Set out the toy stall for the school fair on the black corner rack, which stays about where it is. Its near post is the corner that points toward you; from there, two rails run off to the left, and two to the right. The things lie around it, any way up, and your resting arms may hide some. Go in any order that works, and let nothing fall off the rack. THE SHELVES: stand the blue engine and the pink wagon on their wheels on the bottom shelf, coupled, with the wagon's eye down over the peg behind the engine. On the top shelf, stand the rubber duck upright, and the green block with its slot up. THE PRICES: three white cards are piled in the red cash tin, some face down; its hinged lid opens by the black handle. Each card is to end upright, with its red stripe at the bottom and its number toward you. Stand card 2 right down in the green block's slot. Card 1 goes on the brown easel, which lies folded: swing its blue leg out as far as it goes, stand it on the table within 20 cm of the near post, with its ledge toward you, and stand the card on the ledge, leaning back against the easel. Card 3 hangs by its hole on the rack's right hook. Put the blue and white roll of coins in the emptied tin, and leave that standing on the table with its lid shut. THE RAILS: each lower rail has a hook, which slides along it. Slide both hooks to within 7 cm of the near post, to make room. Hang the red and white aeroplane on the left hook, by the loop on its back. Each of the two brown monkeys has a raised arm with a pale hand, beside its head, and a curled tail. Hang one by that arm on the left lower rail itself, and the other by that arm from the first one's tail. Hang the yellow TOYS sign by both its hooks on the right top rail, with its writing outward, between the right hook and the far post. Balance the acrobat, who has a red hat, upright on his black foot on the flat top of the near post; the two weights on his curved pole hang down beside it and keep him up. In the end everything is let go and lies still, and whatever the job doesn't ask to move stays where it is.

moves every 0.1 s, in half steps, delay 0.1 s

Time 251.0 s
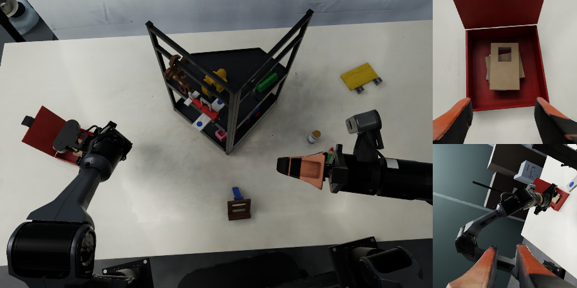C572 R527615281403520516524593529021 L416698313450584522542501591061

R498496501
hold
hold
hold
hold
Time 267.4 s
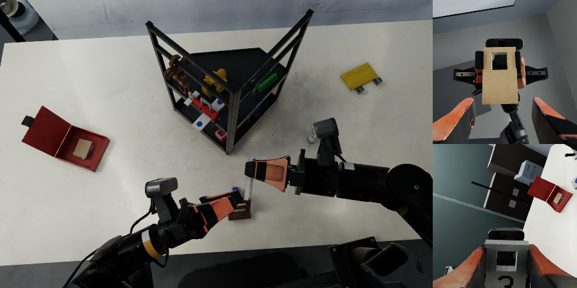C572 R516623282403518516523593530040 L511626270586467537479408467056

L487514491
L492510494
L496508495
L499508496
L499508496
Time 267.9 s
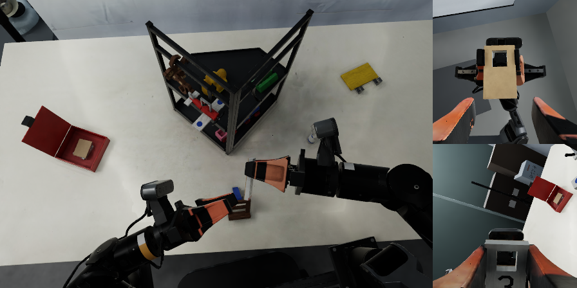C572 R516623282403518516523593530040 L509626269587466537478408467056

L499510498
L498508501
L498506501
hold
hold
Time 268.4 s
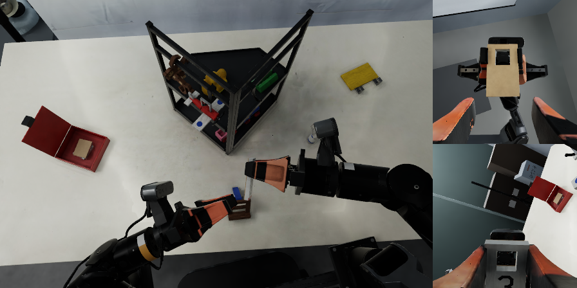C572 R516623282403518516523593530040 L509628269587467537479408469056

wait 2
R502506508509508489500 L492520521493490506500
R505512515518514478500 L481542541486478515500
R505510515516514478500 L482542539486480515500
R508510519518514478500 L475550549482476516500
R508512521520514477500 L470556555480474516500
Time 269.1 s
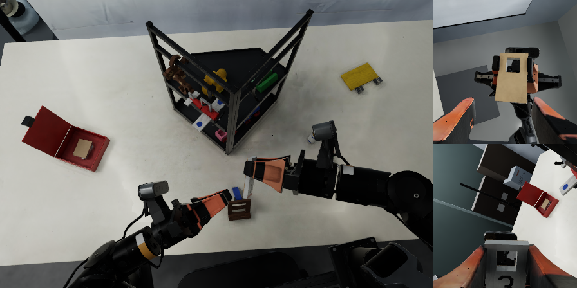C572 R516625283407527524534588535040 L506633274585475547487405473056

R508510521519514480500 L473550550484476515500
R510510526523516479500 L469554551482474516500
R511508530527516479500 L464558555480470518500
R509504529524514482500 L467552550482474518500
R509504531528514483500 L461556549481472520500
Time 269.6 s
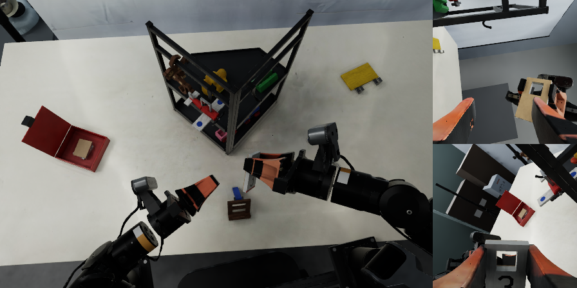C572 R518629287414536536550575543040 L500644283577491563502401484056

R510504534530516483500 L457558551479472521500
R509504531527514486500 L463546544482476518500
R510508534529514485500 L459546546482474518500
R511514538532512482500 L457546551481474520500
R510512533527510486500 L463538543484478517500
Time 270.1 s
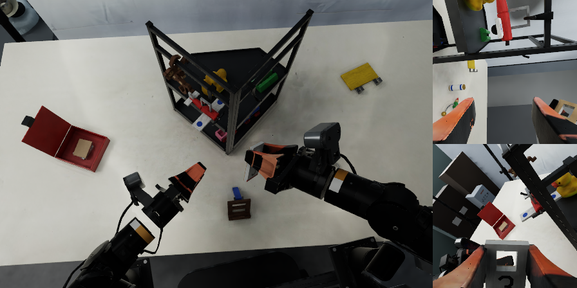C572 R520631292422537550561561550040 L492654291566509575516401498056

R508514535527508486500 L457542544481476520500
R508518539529508485500 L451548546477474521500
R503516532524506489500 L458540540480478518500
R504516534526504488500 L453544539479476521505
R505516538529504485500 L447548541475474522505
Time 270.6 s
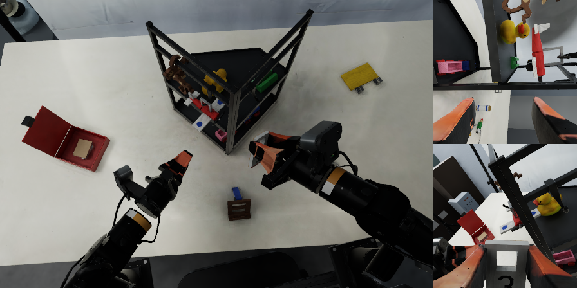C572 R522634298428535559568546556040 L484662298551526582527405513058

R503512532524502489500 L458538534480480518500
R507514538526502488500 L451542531477478520500
R513516542527502486500 L443546534473478523500
R511512536522500489500 L454534528479482519500
R511512538523498487500 L450536528477480520500
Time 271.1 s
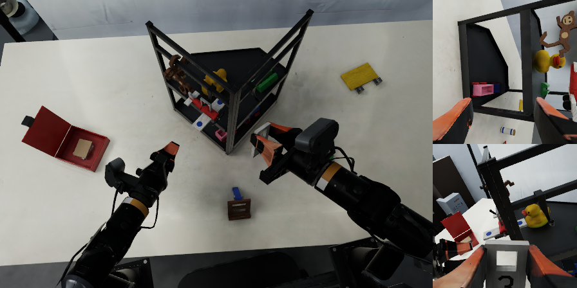C572 R524637304431531565572531562040 L473671305534545583535413533060

R515512543523494485500 L442540530473478521500
R510510534517494489500 L452532523478484517500
R508512535516490485500 L448534520474482518500
R510516539518486482500 L438538523469480522500
R505514530512488486500 L449530519474484518500
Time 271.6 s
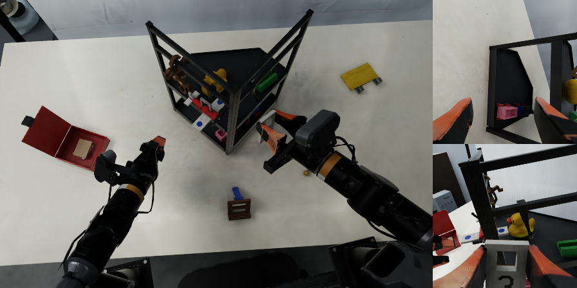C572 R528639312432528568573515567040 L463677309517561578540424551060

R503514530510488484500 L443532517472484517500
R502514535507486483500 L434534518468484518500
R503510532506490486500 L446528514473488514500
R497510530504488486500 L443530511471488515500
R491508532504488486500 L433532512467486514500
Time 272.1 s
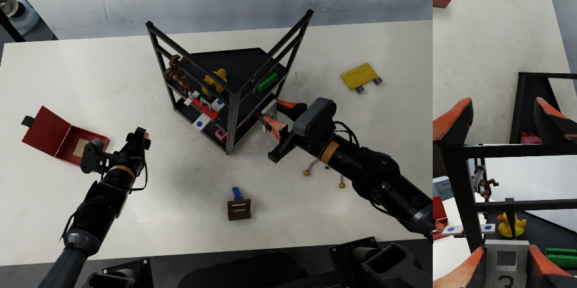C572 R529642317430531564568504573040 L452682313502574567540438567060

R492506528503490491500 L441528511470488513500
R495506518500494494500 L436528509468488512505
R498504509 L431530508466486512505
R500500508 L437526506467488510500
R500500508 L432528504467488510500
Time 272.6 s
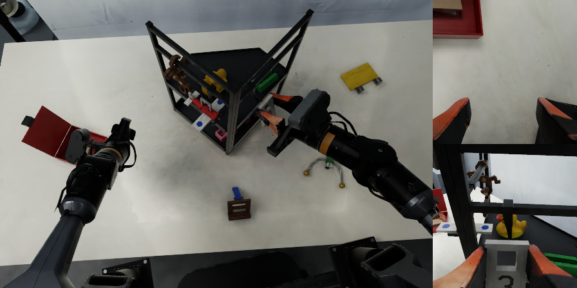C572 R527643320428534561565500576040 L438688316490586550537457582065

R500500508 L424528504464490511500
R499502504 L430526504467490508500
L428526503465490508500
L425526502464490506500
L427524499464490506500
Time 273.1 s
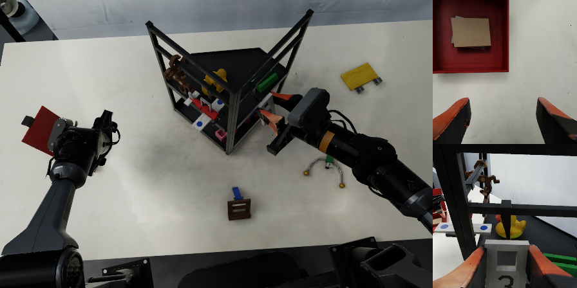C572 R527643321428534561565500576040 L423692318481594530532477592065

L448518495475496506500
L458516494478496504500
L461514495480496504500
L461512495480496504500
L465510494482498503500
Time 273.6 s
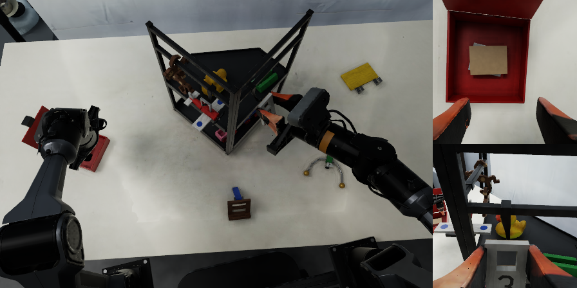C572 R527643321428534561565500576040 L414696319478596517528489595065

L471510494484498503500
L475508493486498502500
L479508494487498504500
L479506494487498504500
L479506494488498502500
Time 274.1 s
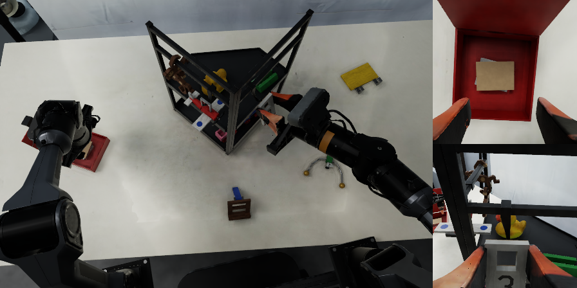C572 R527643321428534561565500576040 L409697319476597511527496596065

L481506493488498502500
L488504493490500501500
L494504493492500500500
L496502493
L496502493
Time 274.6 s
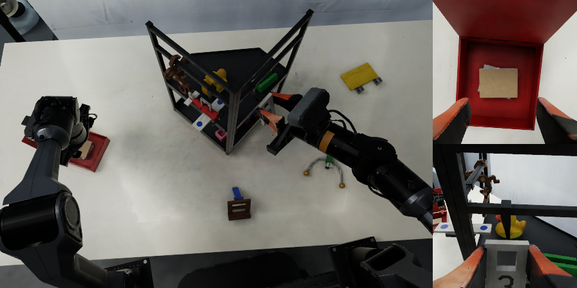C572 R527643321428534561565500576040 L407698319476597508526499597065

L498502492
L498502494
L498502494
hold
hold
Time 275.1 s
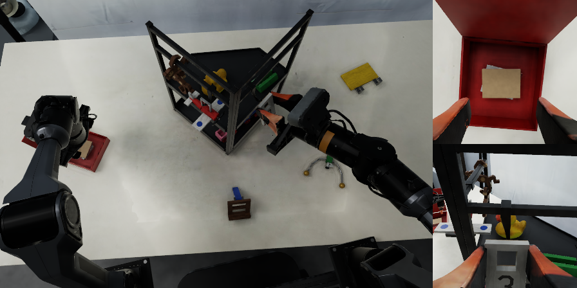C572 R527643321428534561565500576040 L407698318476597506526501597065

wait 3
R497498505
R493498511
R493498511500502500500
R490500509
R488502510
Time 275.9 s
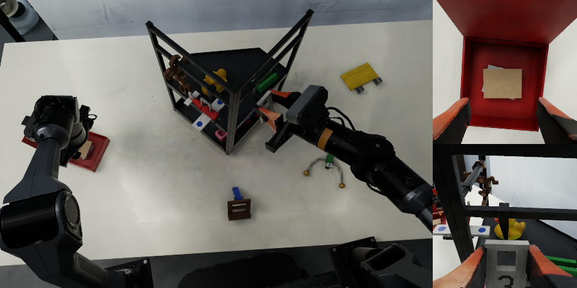C572 R527643323429534561565500576040 L407698318476597505526501597065

R490500507
R490502507
R488502508
R488504508502502501500
R492502507503502503500
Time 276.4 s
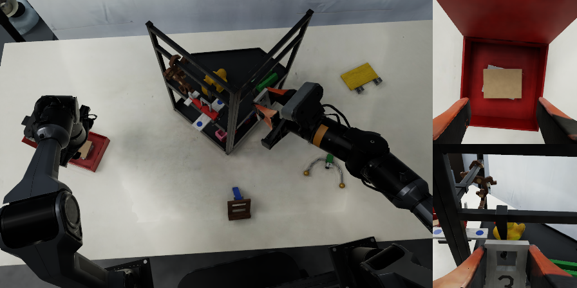C572 R525643324429534562566500575040 L407698318476597505526501597065

R493500504506500505500
R496504499504500505500
R494506495504498505500
R494504493504498505500
R492504494504498505500
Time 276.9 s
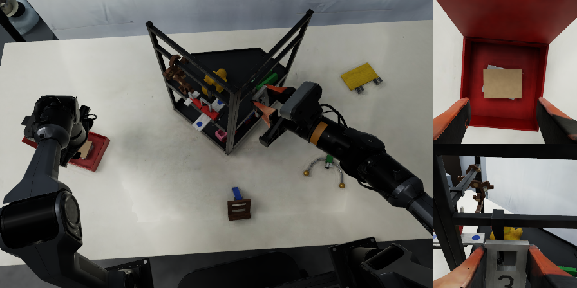C572 R525643326429530564567499575040 L407698318476597505526501597065

R493504496504498507500
R492504494504498507500
R492504494504496507500
R494502493504496507500
R494502493505498509500
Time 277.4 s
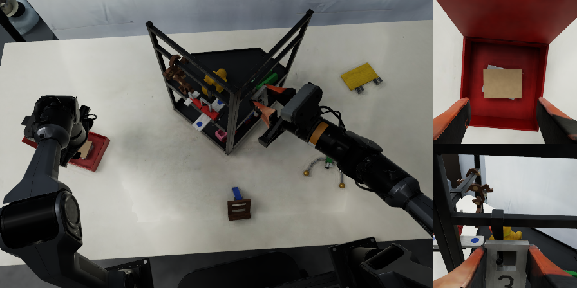C572 R524643326428525564566499575040 L407698318476597505526501597065

R492502494507498508500
R493504496507498510500
R493504496507498510500
R494504495507498510500
R494504495510498512500
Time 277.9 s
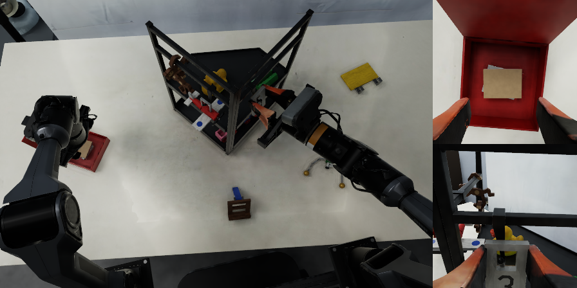C572 R524644326427518566567500575040 L407698318476597505526501597065

R494502495510498514500
R494504495512498513500
R496504495510498512500
R496506495510498512500
R497508497510500512500
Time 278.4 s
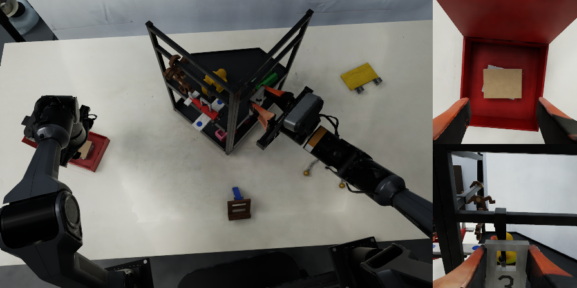C572 R523644326425508566566500575040 L407698318476597505526501597065

R497508497507500508500
R499508496
R499508496
R499508496
R499508496
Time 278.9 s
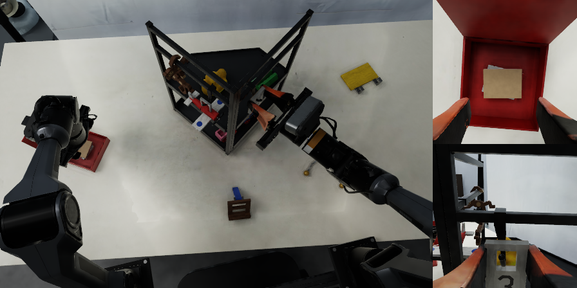C572 R523644326425503566566499575040 L407698318476597505526501597065

R499506496
R497504497
R497502497
hold
hold
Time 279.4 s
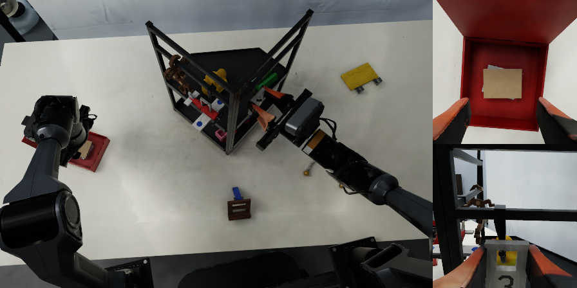C572 R523645326426503567567500575040 L407698318476597505526501597065

hold
R497500497
R497502497
hold
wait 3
R500498500500500500517
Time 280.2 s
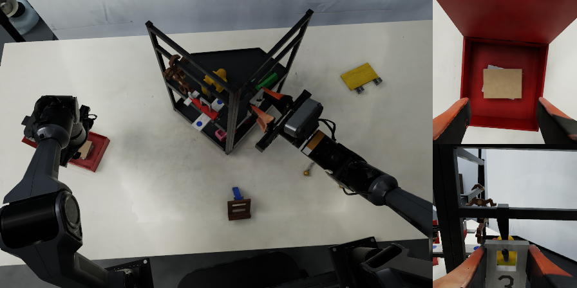C572 R523645326425503566566500575040 L407698318476597505526501597065

R500500500500500500517
R500500500500502500510
hold
R502498501
R504498501
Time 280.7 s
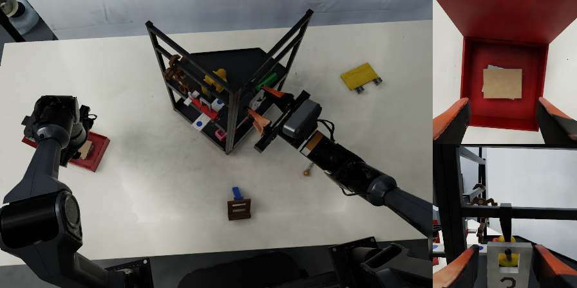C572 R522645325425503566566500575056 L407698318476597505526501597065

R511498495
R519498486
R527498477
R534494473
R525492480
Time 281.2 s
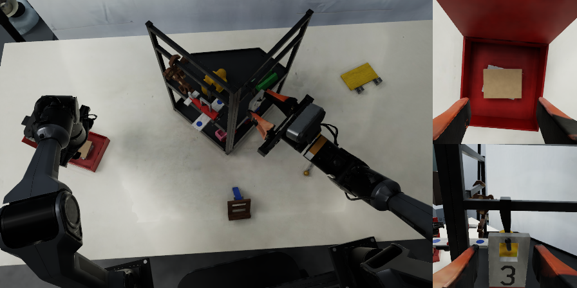C572 R526647323426505567567500574056 L407698318476597505526501597065

R521488481
R520486482
R521488481
R520488482
R516488483
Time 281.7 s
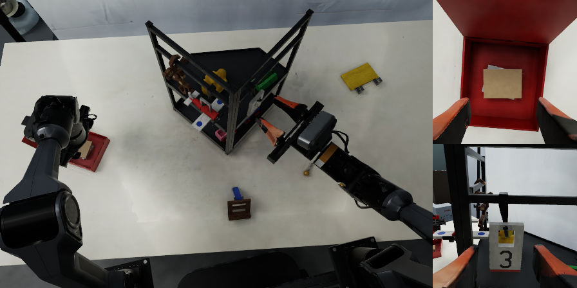C572 R530647319426505567567500574056 L407698318476597505526501597065

R514488485
R514490485
R514490485
R511490488
R507488494
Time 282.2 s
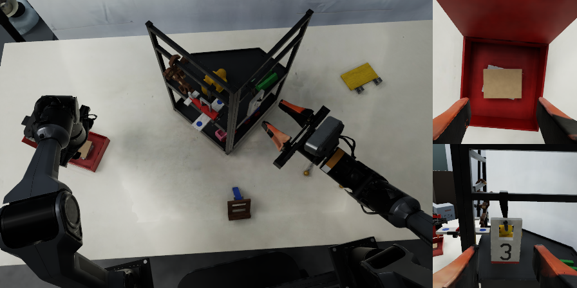C572 R532647317426504567567500574056 L407698318476597505526501597065

R503488497
R501490498
R501488498
R501488498
R501490498
R501494498
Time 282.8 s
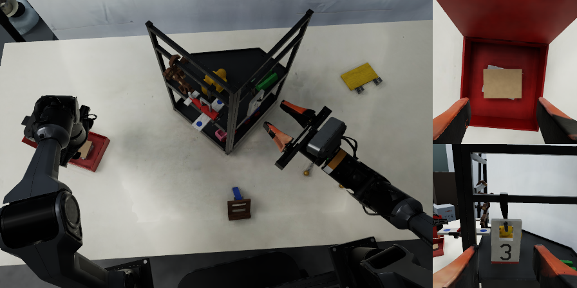C572 R533646317426503567567500574056 L407698318476597505526501597065

hold
hold
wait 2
R495504470503492495500 L504502499502500514500
R490508440505484490500 L507506496504498526500
R489510441505484490500 L509506495506496525500
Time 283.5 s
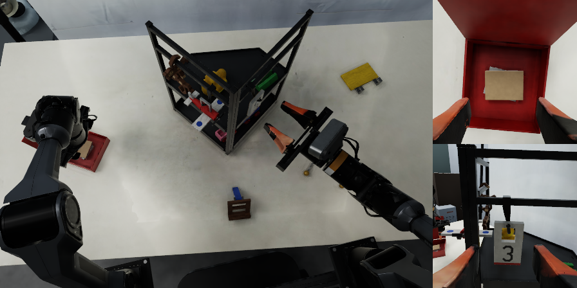C572 R533645313424503565564498576056 L406699317470595504526504597065

R486514431507482489500 L513500500509498524500
R485516423507480489500 L511496501512500526500
R483516415509476487500 L511496501512500526500
R485512429507480489500 L511496501510500520500
R485512438505482490500 L507494502508500512500
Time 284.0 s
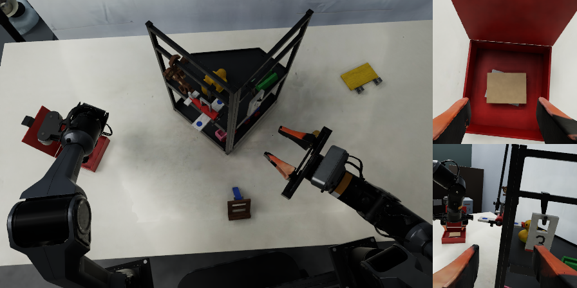C572 R531647298416505554553488584056 L408700317454588509525503597065

R490512447504486493500 L504494499504500505500
R492514452504488493500 L504494499
R494516460502490491500 L506494498
R495516468502492491500 L506496498
R494514475500492494500 L504496499
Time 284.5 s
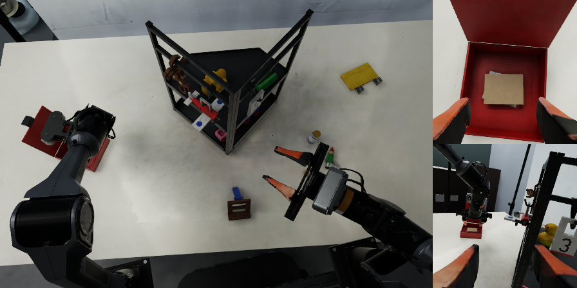C572 R529648289412506547545483588056 L408699317452587510525502597065

R496514478500494494500
R496512480500494494500
R496512480501494496500
R496512480500496494500
R497512484
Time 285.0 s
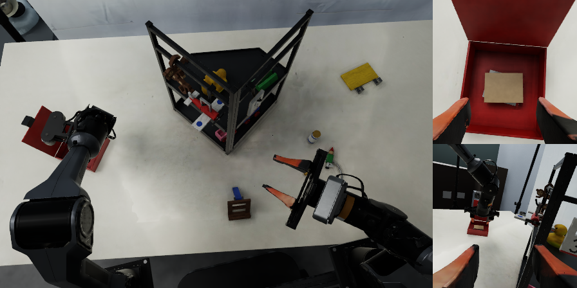C572 R529649285410507543541481589056 L408699317452587510525502597065

R497510490
R499510498
R500508500
R501508502
R501508502
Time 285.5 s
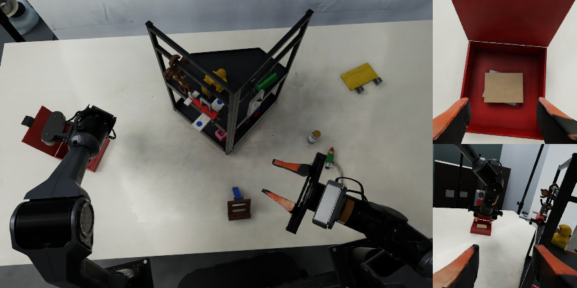C572 R529649284410508543540480589056 L408699317452587510525502597065

R500506500
R500504500
hold
hold
hold
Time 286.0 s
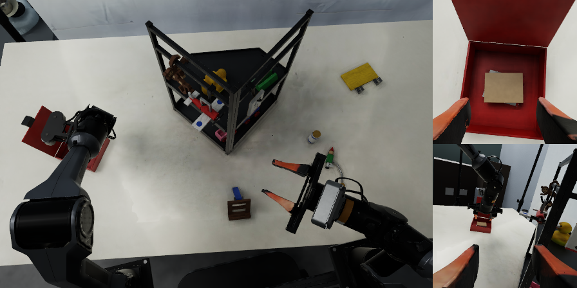C572 R529650284410509543540480589056 L408699317452587510525502597065

hold
L490520503
L481534506
L481536506
L478540502
L479538500500498500500
L479538500
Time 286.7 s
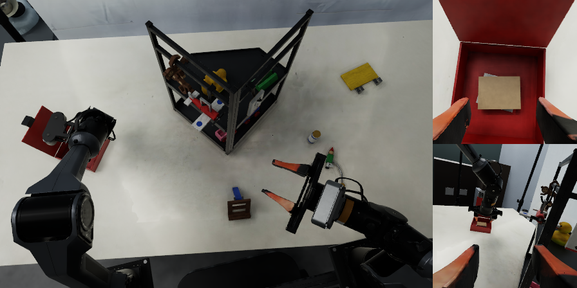C572 R529650284410509543540480589056 L406703319452587512526501596065

L481534499
L485528498
L485524498
L485524498
L484526496
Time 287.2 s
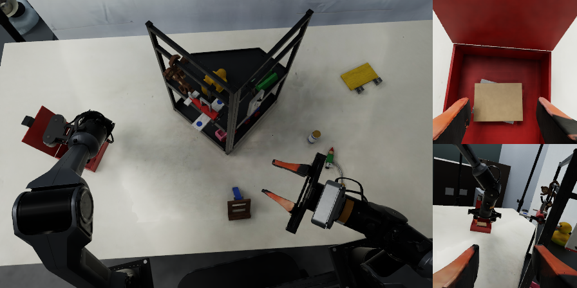C572 R529650284410509543540480589056 L404707320452587513526500596065

L484528496
L487522498
L491518497
L493514496
L493512496
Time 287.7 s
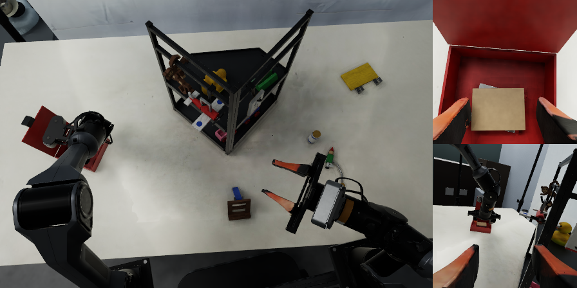C572 R529650284410509543540480589056 L403709320452587513527500596065

L493510496
L493510496
L494508495
L498506499
hold
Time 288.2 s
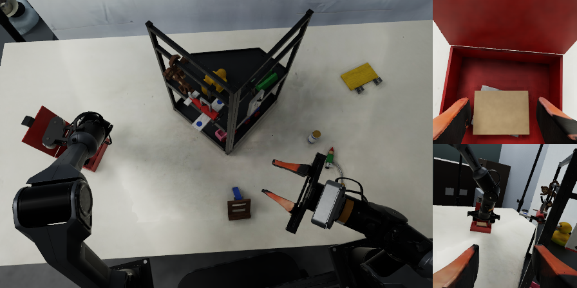C572 R529650284410509543540480589056 L402710319452587512526501597065

hold
hold
hold
L500498500500500500480
L500498500500500500480
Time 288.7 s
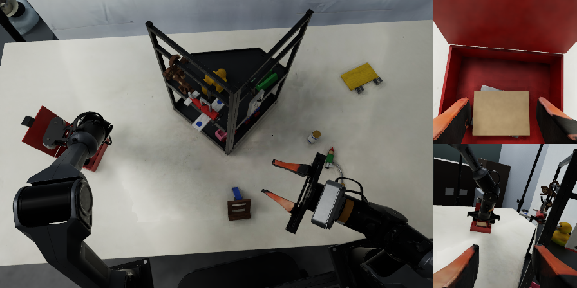C572 R529650284410509543540480589056 L402711319452587512526501597055

L500500500500500500490
L500500500500500500494
L500498500500500500494
L500498500500500500494
L500500500500500500504
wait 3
L500484500
L500468500
L521450494502504493500
L543434491506506486500
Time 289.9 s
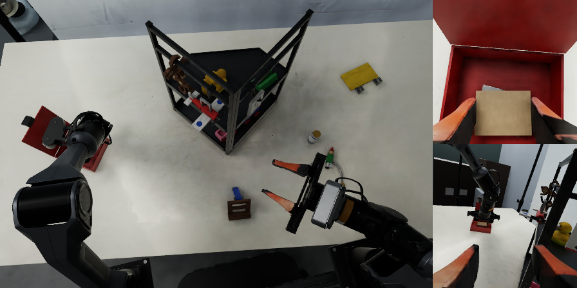C572 R529650284410509543540480589056 L403708319453588512526501597052

L565438487510510478500
L579452478508512472500
L589464476508516471500
L593466476510516470500
L594464478512518469500
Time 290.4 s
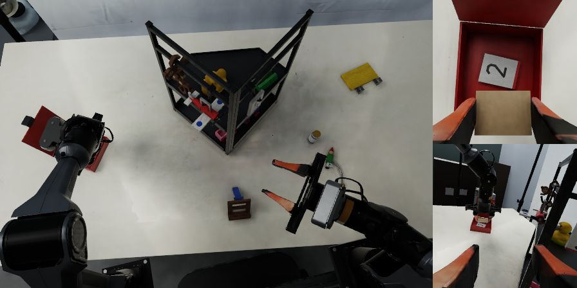C572 R529650284410509543540480589056 L416698315469593519531490595052

L592464481512516471500
L593462483514518471500
L593462483514518469500
L590462481514518471500
L590462481516518470500
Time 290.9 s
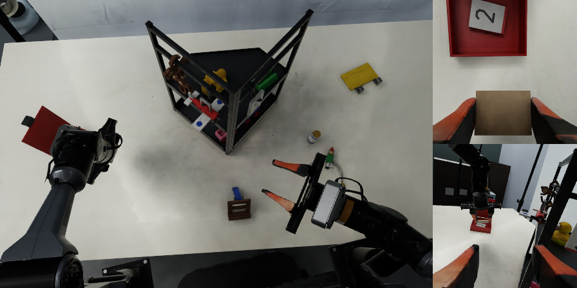C572 R529650284410509543540480589056 L432691310491595529536476590052

L591462477516518470500
L587464478514518471500
L590462479514518471500
L591460477514518469500
L586462474514516471500
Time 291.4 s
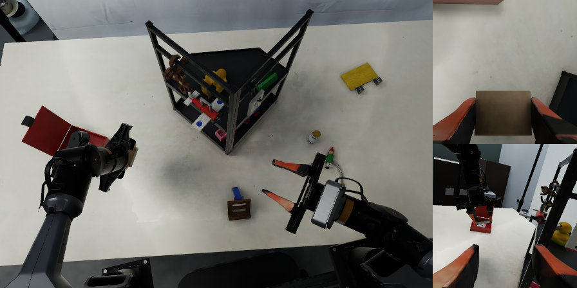C572 R529650284410509543540480589056 L448684306513592538538461584052

L586462472514518471500
L588460472514518469500
L584462473514518471500
L585460470514518471500
L587458470516518468500
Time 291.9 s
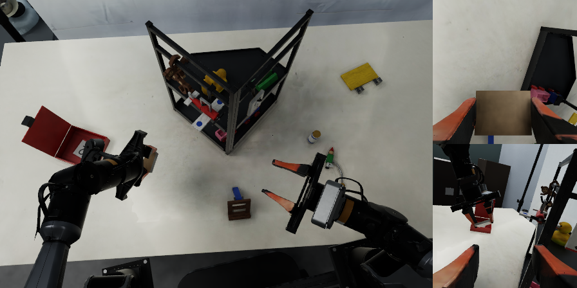C572 R529650284410509543540480589056 L464677301534584543536446576052

L579460472514518471500
L581460470514518471500
L584456468516520468500
L576460469514518471500
L578456468516518470500
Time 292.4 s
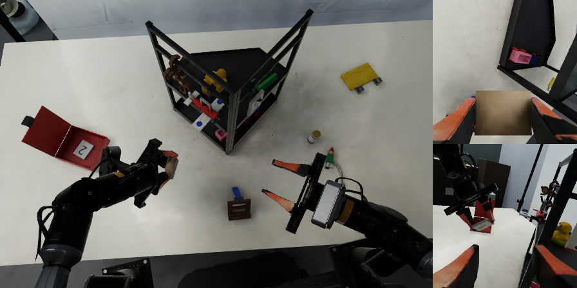C572 R529650284410509543540480589056 L478670296554571546531433567052

L576456467514518471500
L570458469514518471500
L550468479511512480500
L542472479509512483500
L538472480508510485500
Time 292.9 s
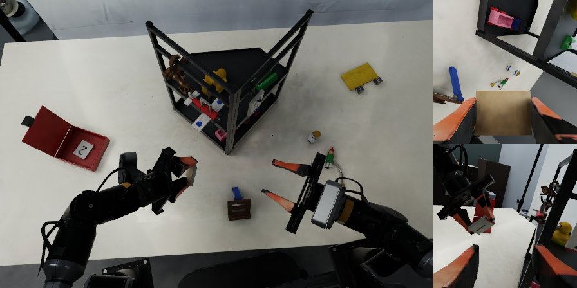C572 R529650284410509543540480589056 L489665291568558545525424560051

L538472480508510485500
L535474483508508485500
L529478485507508488500
L525480486507508489500
L523482487508506491500
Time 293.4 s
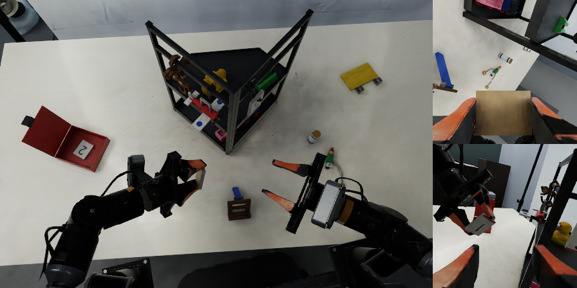C572 R529650284410509543540480589056 L494661289573551544521421557051

L523482487508506491500
L523482487507506489500
L517484493506504492500
L511486495505504494500
L509488495
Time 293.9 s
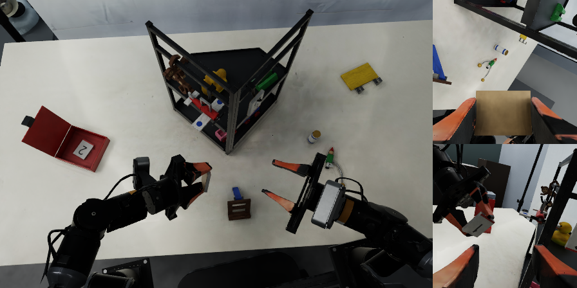C572 R529650284410509543540480589056 L497660287577547543519419555051

L507490496
L506490498
L506490498
L506492498
L504494499
